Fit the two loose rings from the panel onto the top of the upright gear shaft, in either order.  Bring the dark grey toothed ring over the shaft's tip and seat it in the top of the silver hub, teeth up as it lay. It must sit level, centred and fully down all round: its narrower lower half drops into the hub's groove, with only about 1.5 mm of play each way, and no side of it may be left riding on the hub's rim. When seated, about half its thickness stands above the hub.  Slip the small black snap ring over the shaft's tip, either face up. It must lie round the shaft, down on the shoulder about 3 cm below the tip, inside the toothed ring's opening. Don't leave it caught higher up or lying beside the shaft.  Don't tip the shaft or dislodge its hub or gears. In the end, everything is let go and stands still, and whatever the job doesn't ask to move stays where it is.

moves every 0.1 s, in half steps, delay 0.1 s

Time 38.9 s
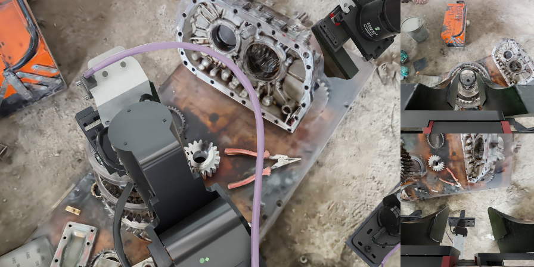C567 R562664359465587534570500571087 L473635315451538579585501553040

L511564489481498487500
L511564489479498487500
L513564487479498487500
L513566487477498486500
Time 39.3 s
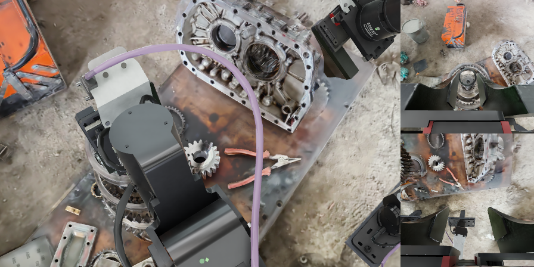C567 R562664359465587534570500571087 L473635316451536579585501553040

L513566487477498486500
L513566487477498486500
L511564486477498486500
L510564484477498486500
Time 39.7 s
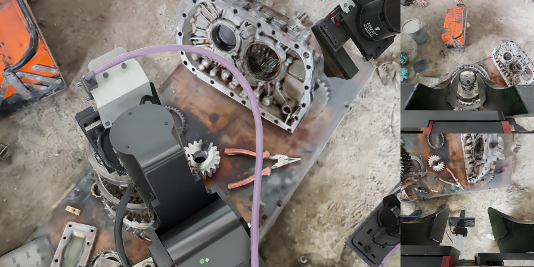C567 R562664359465587534570500571087 L473635316451536579585501553040

L510564484477498486500
L511560486477498486500
L511554486477498486500
L513546484477498486500
L513538484477498486500
L513530484477498486500
L513524484480498486500
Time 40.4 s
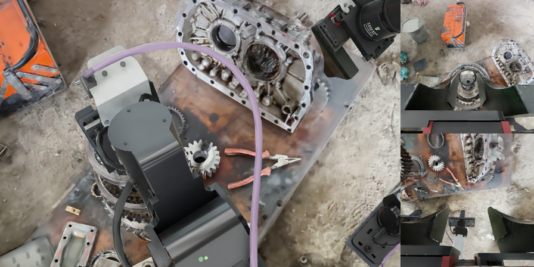C567 R562664359465587534570500571087 L473635316451538579585501553040

L514516483483498489500
L515506484484498490500
L515498484489498492500
L514490486490498493500
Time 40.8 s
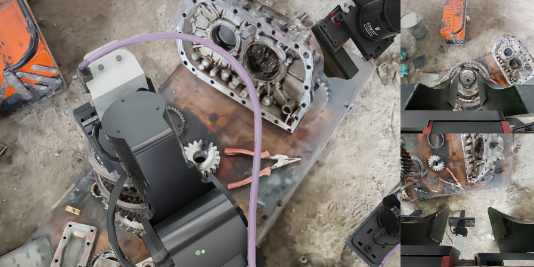C567 R562664359465587534570500571087 L473635315452543577585501553040

L513486487493498496500
L513484487
L513492490
L511496491
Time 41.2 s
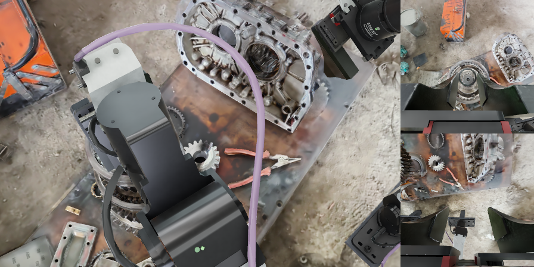C567 R562664359465587534570500571087 L474634315453546575585501553040

L510494493
L508492494
L508490494
L506492494
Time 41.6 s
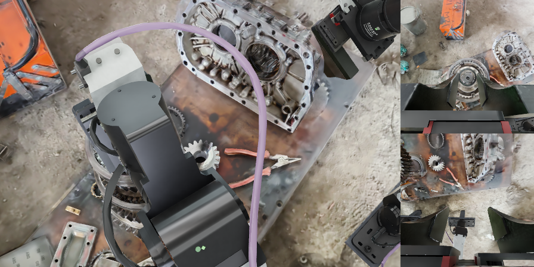C567 R562664359465587534570500571087 L474634314453547575585501553040

L504496496
L500500497
hold
hold
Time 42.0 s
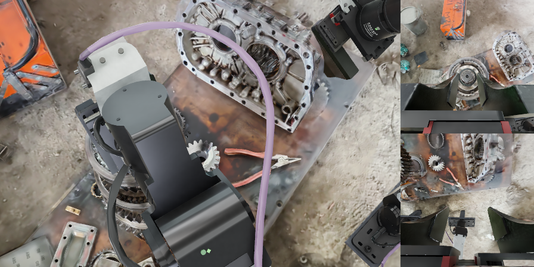C567 R562664359465587534570500571087 L475633314453547574585502553040

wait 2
L500502503
hold
L499504501
L500506503
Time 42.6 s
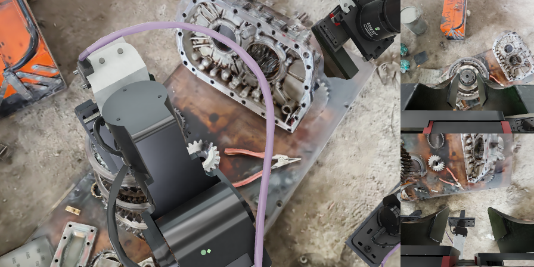C567 R562664359465587534570500571087 L475633314453547574585501553040

L500508503
L499512501
L500512503
L500506503
L500496500507500504500
L500490500510500504500
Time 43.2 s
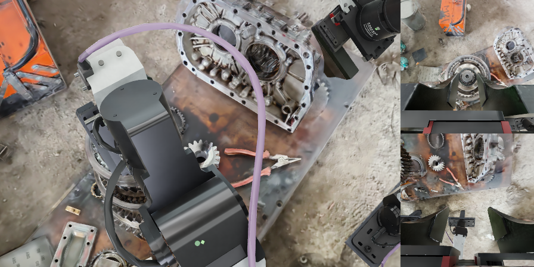C567 R562664359465587534570500571087 L475637314454551572585501553040

L501486499511500506500
L503480497513500507500
L503482497511500506500
L503482497511500506500
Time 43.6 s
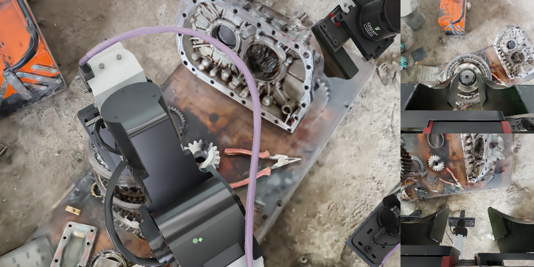C567 R562664359465587534570500571087 L475639314454552572585501553040

L501484499510500507500
L501488499510500507500
L501486499510500507500
L503484497510502507500
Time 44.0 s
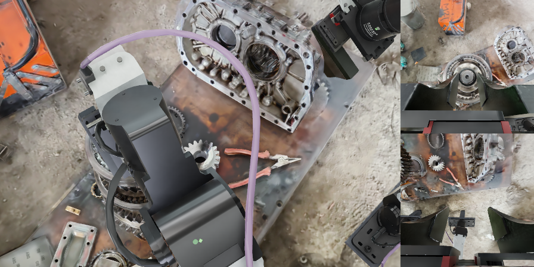C567 R562664359465587534570500571087 L475641314454551572584501554040

L503484497510502507500
L503488497510502507500
L503490497510502507500
L501490499510502507500
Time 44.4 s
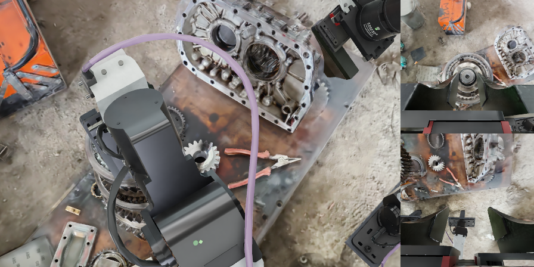C567 R562664359465587534570500571087 L475642314453551572584501554040

L503490500510502507500
L503490500510502507500
L501490499510502507500
L503492497509502506500
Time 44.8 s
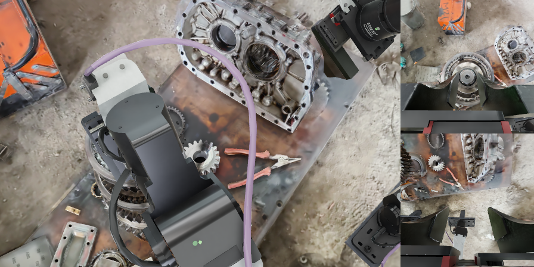C567 R562664359465587534570500571087 L475643314453551572584501554040

L503494497509502506500
L504496496507502504500
L503496497506502503500
L503496497
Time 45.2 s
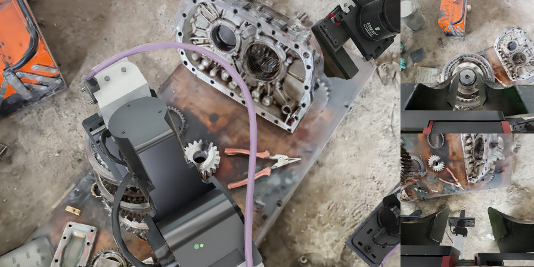C567 R562664359465587534570500571087 L475644314453549573584501554040

L503496497
L503496497
L503496497
L503496497
L503496497
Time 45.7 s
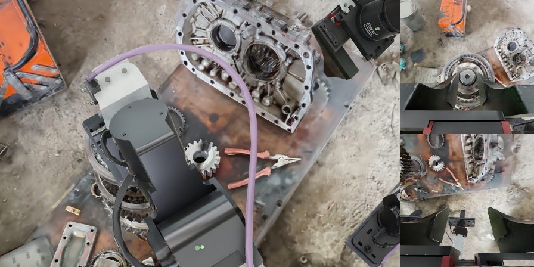C567 R562664359465587534570500571087 L475644314453548574584501554040

L503496497
L503496497
L504496499
hold
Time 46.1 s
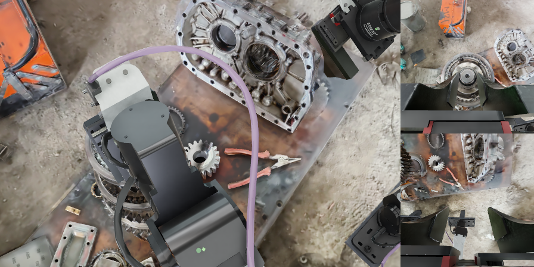C567 R562664359465587534570500571087 L475643314452547574584501554040

hold
hold
hold
L500500500500500500522
L500500500500500500522
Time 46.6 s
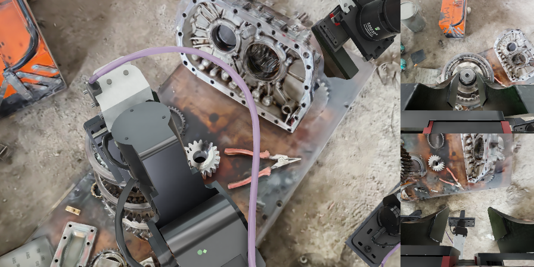C567 R562664359465587534570500571087 L475643314452547574584501554043

L500500500500500500516
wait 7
L506498491
L510496484
L520492469
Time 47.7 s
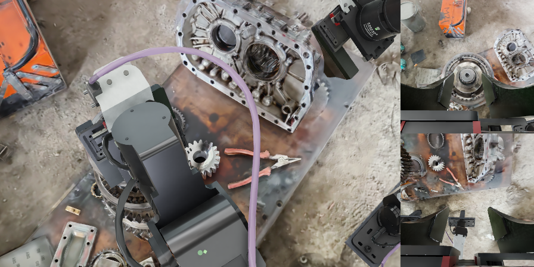C567 R562664359465587534570500571087 L475643313452547574584501554061

L526490459
L540490439
L550494426494502497500
L573506412489510494500
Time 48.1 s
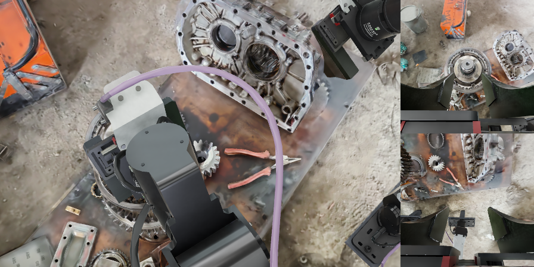C567 R562664359465587534570500571087 L479639307451544576584501554061

L591518404486518492500
L611550427482526490500
L623576452477532489500
L616602496476534490492
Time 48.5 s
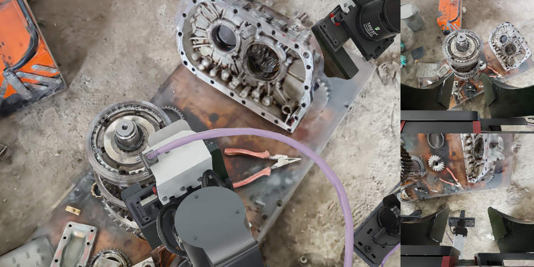C567 R562664359465587534570500571087 L494638293458545579589500547061

L596612525477528492492
L575616549482518496490
L560602565490510499495
L542588580500500500492
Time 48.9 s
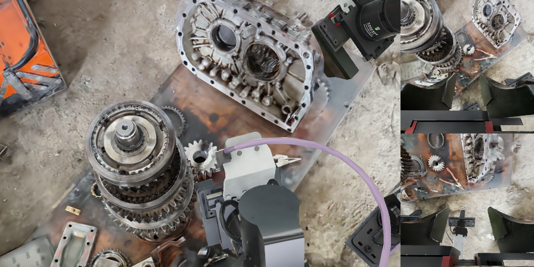C567 R562664359465587534570500571087 L514658295480558579597501524051

L529580590507492501495
L514580603510484501493
L504588613510480501495
L491586617510474501493
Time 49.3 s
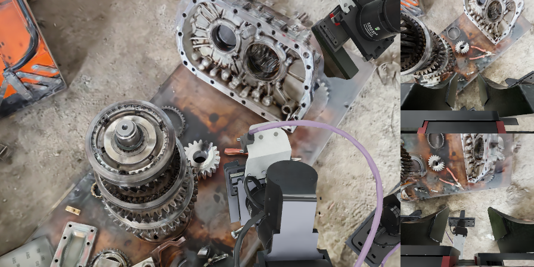C567 R562664359465587534570500571087 L521675306482562577598502521043

L487586619513472501500
L480582620514468503495
L476584619514466503500
L467582619514464503495
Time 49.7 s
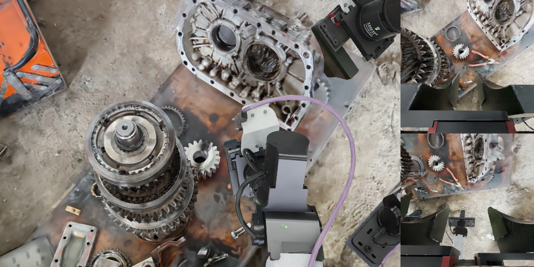C567 R562664359465587534570500571087 L521693321474562574595503531036

L464584616514462503500
L456584614514458503495
L450578614514456503500
L440564621518452504500
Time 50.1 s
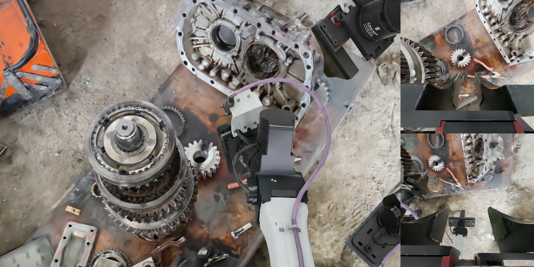C567 R562664359465587534570500571087 L517711336463564568590505544031

L435554624521450504500
L419556617520446505500
L403562607516442507500
L395568599513440507500
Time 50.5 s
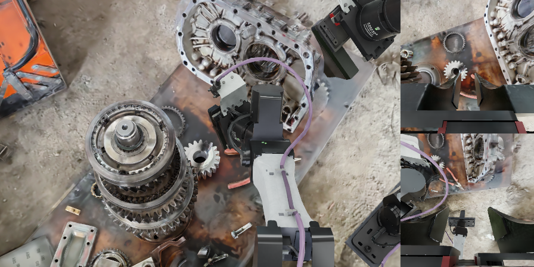C567 R562664359465587534570500571087 L511724354450560563580503560030

L393572591510438507500
L400576573504442507500
L409584553497448506500
L421590526492456506500
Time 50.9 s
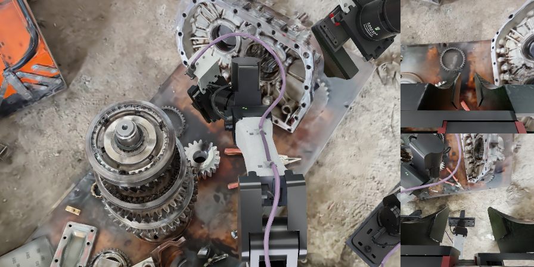C567 R562664359465587534570500571087 L498732373435554554563498578030

L431592513489464506500
L443592498486472506500
L450586493487478504500
L457576486487482504500
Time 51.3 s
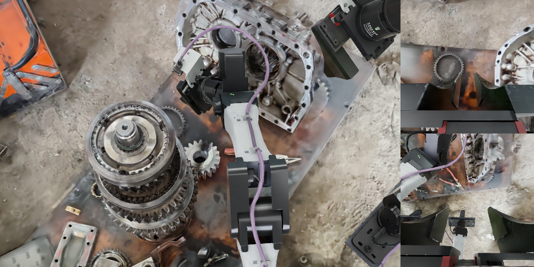C567 R562664359465587534570500571087 L491742380429554546553497585030

L463568486487484504500
L466556483489486506500
L470550482489488506500
L473544476487488504500
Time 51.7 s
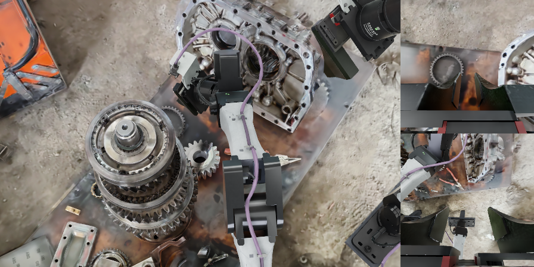C567 R562664359465587534570500571087 L489747382428554544551498586030

L474540478490488504500
L474538478490488504500
L476538476489488506500
L476538476489488506500
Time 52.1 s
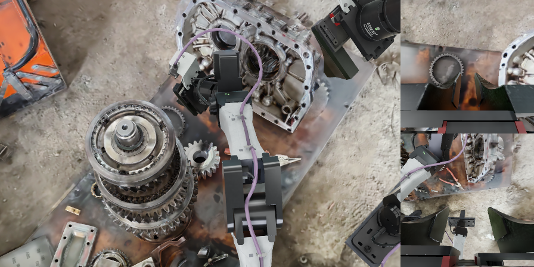C567 R562664359465587534570500571087 L489748382428554544550497586030

L476538476489488506500
L479536476489490503500
L486524480492494503500
L493508490
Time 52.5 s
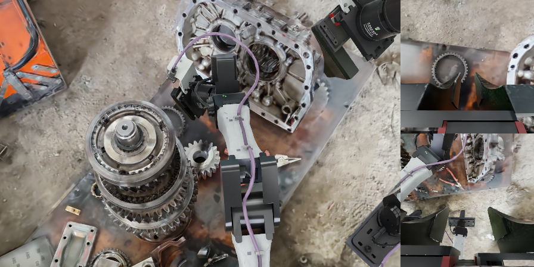C567 R562664359465587534570500571087 L486752379425555538547502588030

L500496500
L503496503
L503496503
L504496504
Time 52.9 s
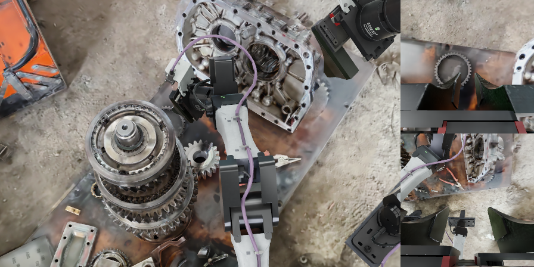C567 R562664359465587534570500571087 L485753378424554537546503589030

L504496504
L503496503
L503496503
L503496503
L503496503
L503498503
L503498503
L503498503
L503498503
L503498503
hold
L494508506
L489518511
L485530516
L480540520
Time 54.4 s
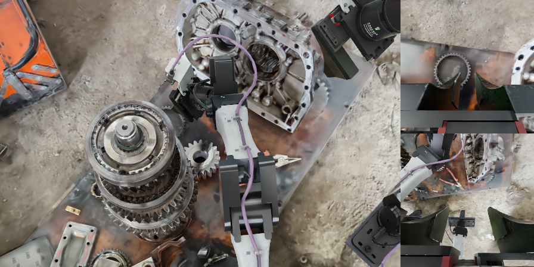C567 R562664359465587534570500571087 L485753379424554537546502589030

L479548513
L480546506
L483538503
L487530507
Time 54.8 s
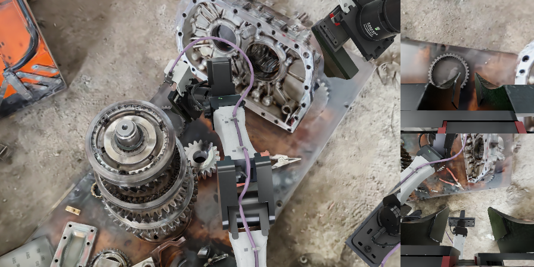C567 R562664359465587534570500571087 L483758381424554537545503589030

L489526509
L489524509
L489524506
L490522504
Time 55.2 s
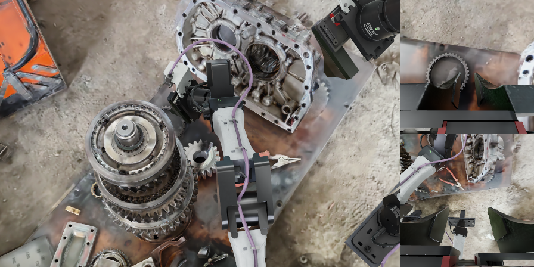C567 R562664359465587534570500571087 L483760381424554537545503589030

L490520504
L490518504
L490520504
L492520503
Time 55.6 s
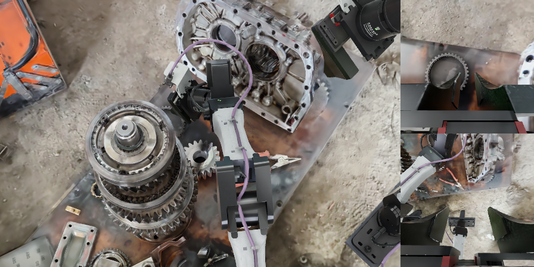C567 R562664359465587534570500571087 L483760381424553537545503589030

L490520502
L492516500
L493508501
L497500503
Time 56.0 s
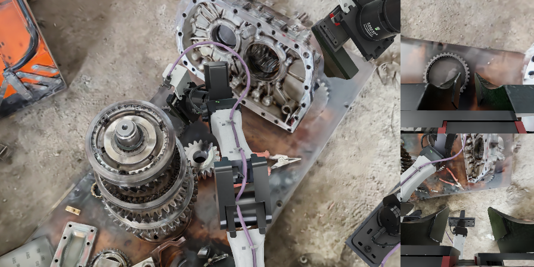C567 R562664359465587534570500571087 L482763381425554537546503589030

L500496503
hold
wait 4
L501500501
L500500500500500500470
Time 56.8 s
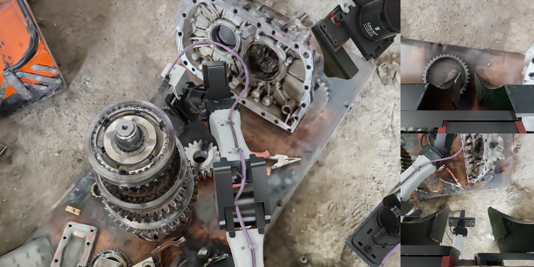C567 R562664359465587534570500571087 L482763382425554537546503589030

L500500500500500500470
L501504499499500499487
L500504497499500499494
L500504497499500499494
